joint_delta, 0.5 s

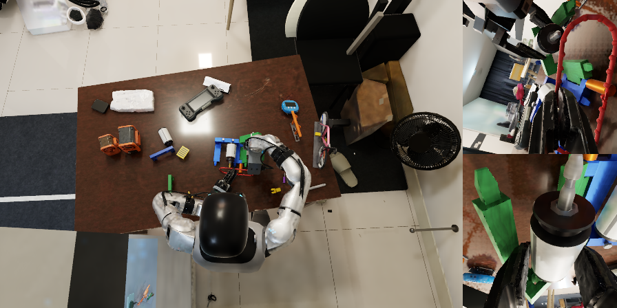R joints -93 -39 83 30 -28 -41 55, 355 -80 86, 27 5 -96, 10 99 7, 40. L joints -50 42 -100 -22 -5 43 60, 256 -7 67, 85 -53 -5, -22 -26 -94, 4. Camera 1 -12 1078, 31 2 -95, 1 -100 -1

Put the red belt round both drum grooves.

R500500500500500500500489 L579395552613528463630496
